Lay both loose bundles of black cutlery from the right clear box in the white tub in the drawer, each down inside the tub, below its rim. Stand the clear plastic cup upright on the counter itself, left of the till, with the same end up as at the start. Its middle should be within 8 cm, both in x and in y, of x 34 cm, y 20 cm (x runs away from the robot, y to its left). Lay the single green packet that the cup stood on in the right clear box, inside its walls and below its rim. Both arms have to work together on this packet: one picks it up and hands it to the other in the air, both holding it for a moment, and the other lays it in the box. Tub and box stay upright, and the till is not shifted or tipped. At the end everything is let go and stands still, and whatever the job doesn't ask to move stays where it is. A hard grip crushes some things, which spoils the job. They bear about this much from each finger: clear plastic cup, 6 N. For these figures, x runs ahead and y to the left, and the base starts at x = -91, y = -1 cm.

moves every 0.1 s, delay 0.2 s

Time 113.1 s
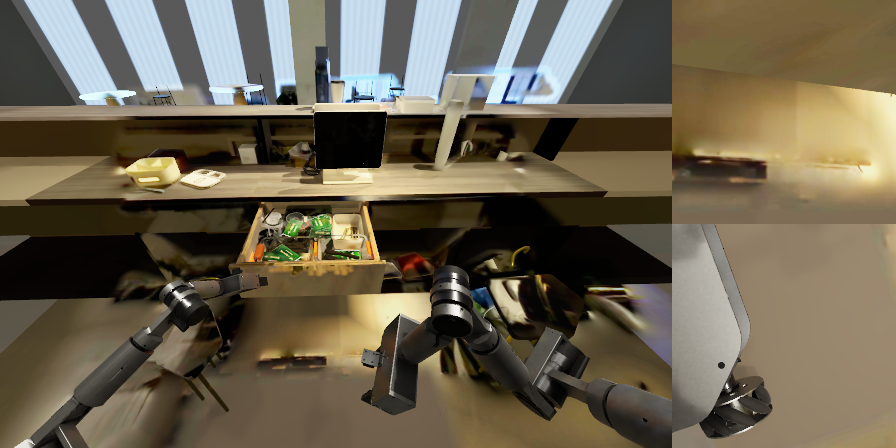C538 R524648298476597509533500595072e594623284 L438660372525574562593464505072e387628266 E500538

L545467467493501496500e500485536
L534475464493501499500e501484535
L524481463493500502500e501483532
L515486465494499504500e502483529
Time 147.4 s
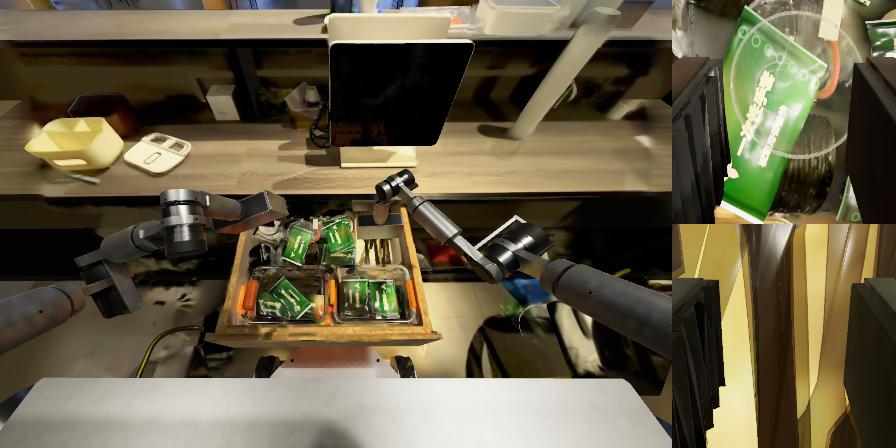C557 R540690348509600501600491500031e580608294 L462635339523586546593466517030e385608295 E500557

R493463498499500501500e500499502
R492448497e499497504
R493439494e499496505
R497437490e499496506
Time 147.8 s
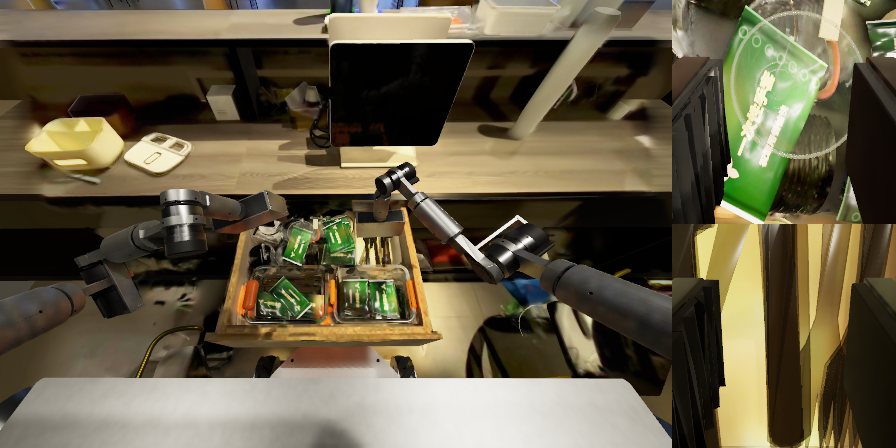C557 R538680345509600499600491500031e580608294 L462635339523586546593466517030e385608295 E500557

R502440488e500496506
R505448486e500496505
R506460488e499497504
R504476493501500500500e499499502
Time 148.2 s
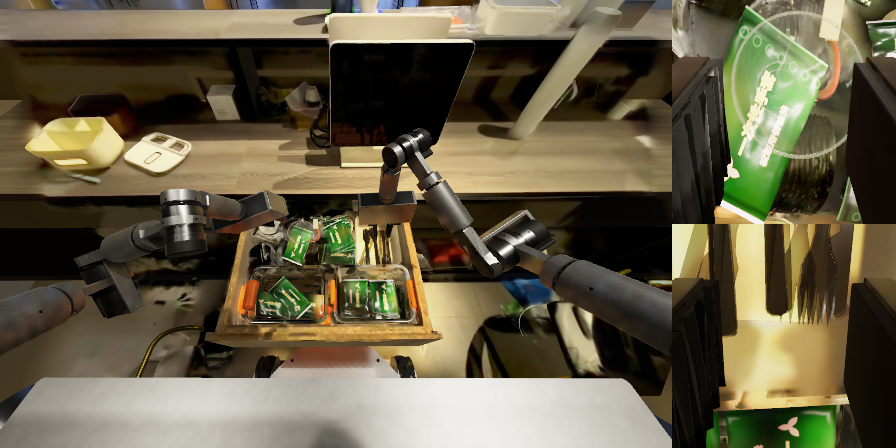C557 R538654340509600499600491500031e579606296 L462635339523586546593466517030e385608295 E500557

R501492497e500500501
hold
hold
hold
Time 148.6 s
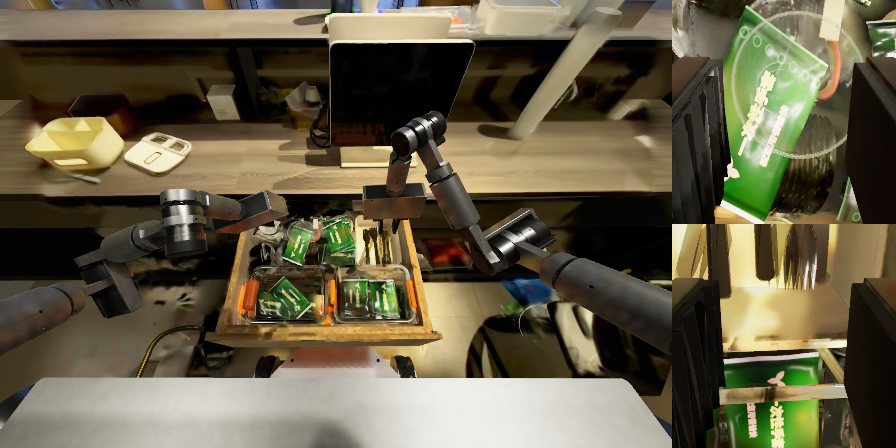C557 R540645337509600500600491500031e579605297 L462635339523586546593466517030e385608294 E500557

hold
L500513501e496504494
L501539500500498499500e488510481
L499559496e483514472
L496552492e486511475
L496525494e494505488
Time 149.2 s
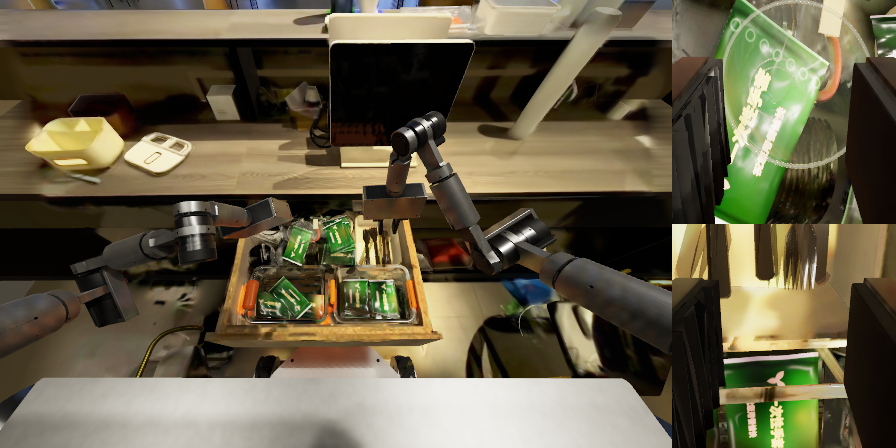C557 R540645337509600500600491500031e579605297 L464647339525585546592464517030e382611290 E500557

L499506498
hold
hold
hold
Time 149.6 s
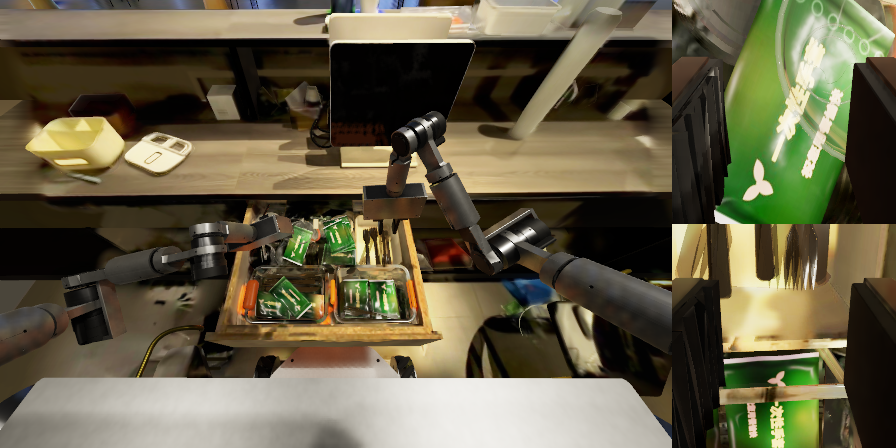C557 R540645337509600500600491500031e579605297 L463654337523586546592466518030e380613285 E500557

hold
L503512507e501501499
L508533520e504502500
L507537521e505502500
L502519510e503501500
L500504502
hold
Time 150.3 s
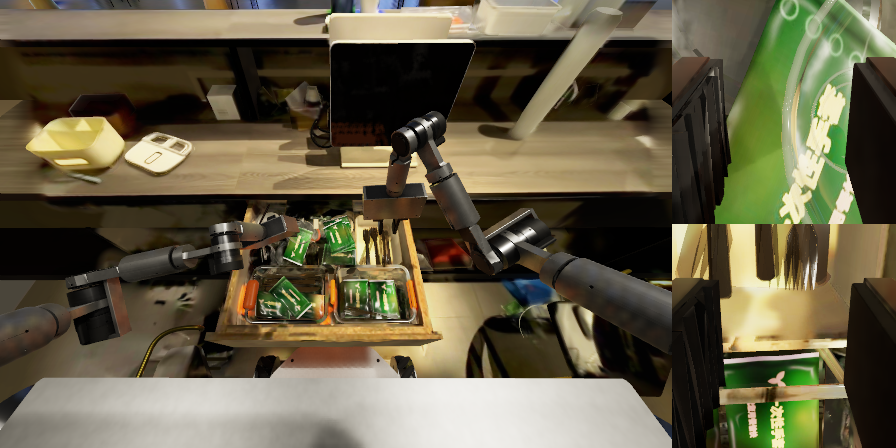C557 R540645337509600500600491500031e579605297 L464665344523586546592465519030e381613286 E500557

hold
hold
L500501499500500500478
L500501499500500500478
L500501500500500500494
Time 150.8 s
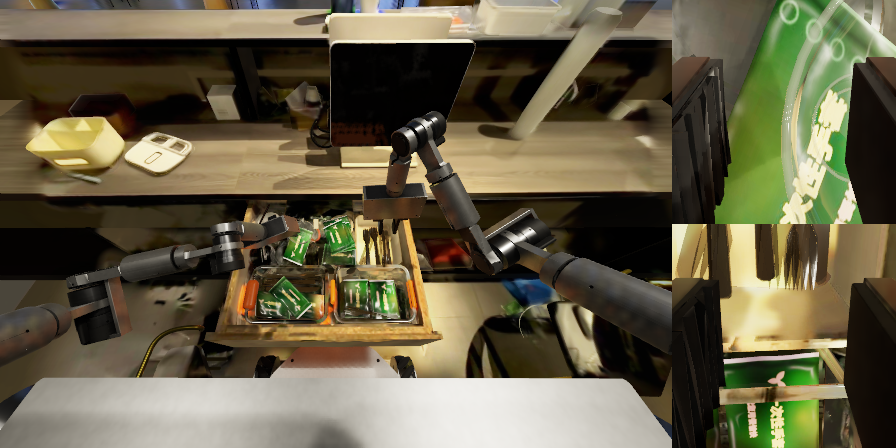C557 R540645337509600500600491500031e579605297 L464665344523586546592465519022e381613286 E500557

hold
hold
hold
hold
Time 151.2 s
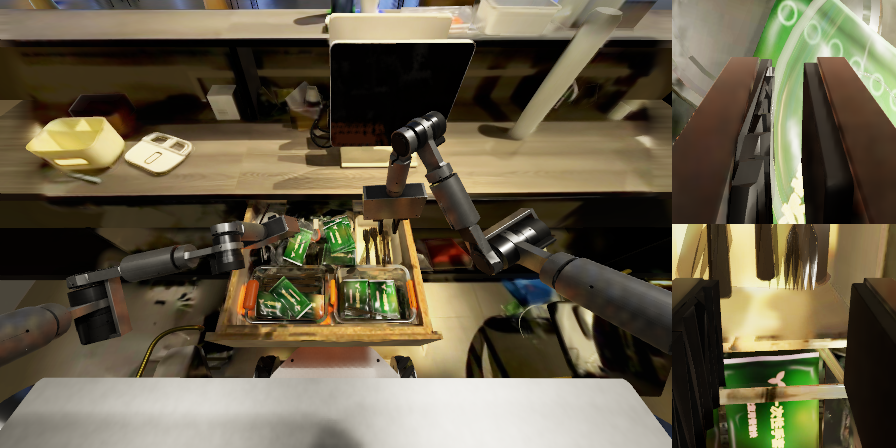C557 R540645337509600500600491500031e579605297 L465665345523586546592465519007e382611288 E500557

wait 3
L497481511500499500500e502495511
L492438530500498500500e506480534
L492403537e510467550
L495414527501501498500e508469542
L500459511e504485519
L500491503
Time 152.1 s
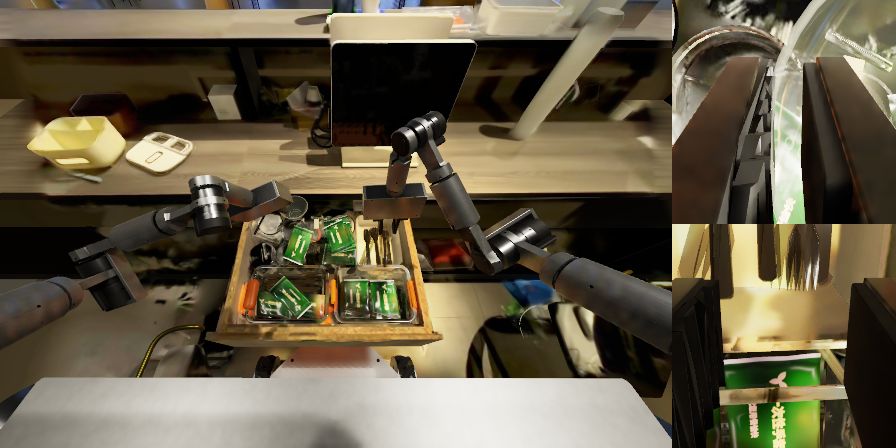C558 R540645337509600500600491500031e579605297 L462634356523585546591465519007e384605299 E500557

L500500500
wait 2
L499503505500501501500e500499501
L498506517e500496504
L494510532500501502500e500492508
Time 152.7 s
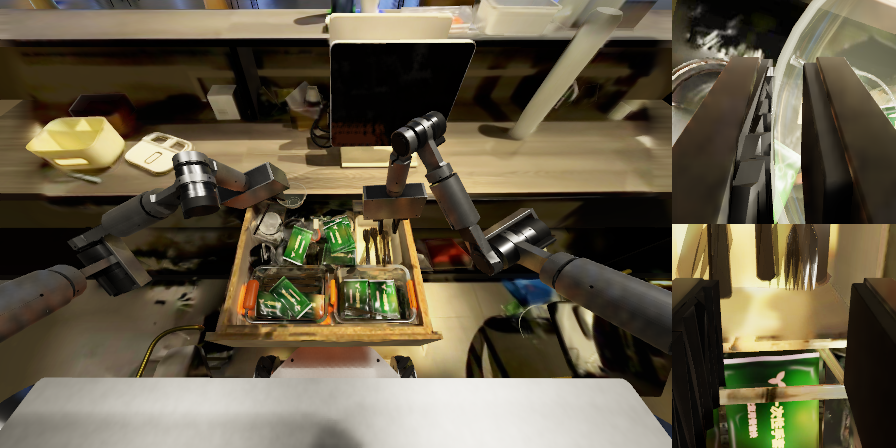C558 R540645337509600500600491500031e579605297 L462632356523585546592465519007e384601303 E500557

L489512545499501503500e501489512
L485511553e501487513
L482509554500499501500e501486513
L480507549e501487512
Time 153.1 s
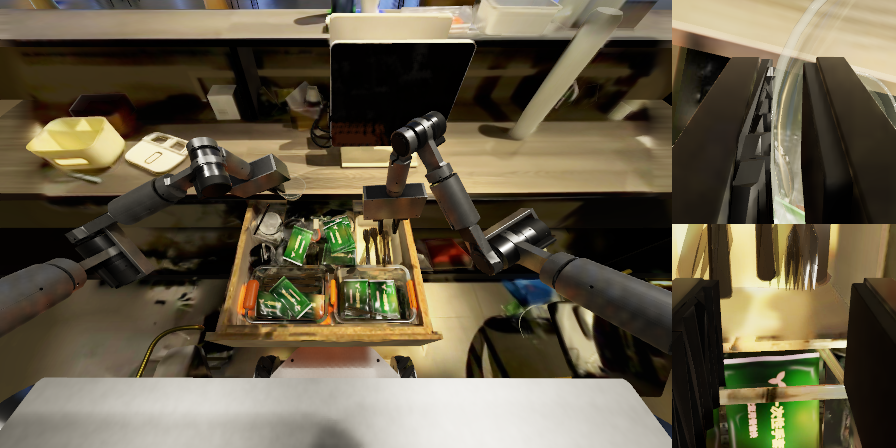C557 R540645337509600500600491500031e579605297 L458637374522587545593468517007e384598306 E500557

L482504539500498500500e501489509
L488501524e500493506
L495501509e500498502
L499501502
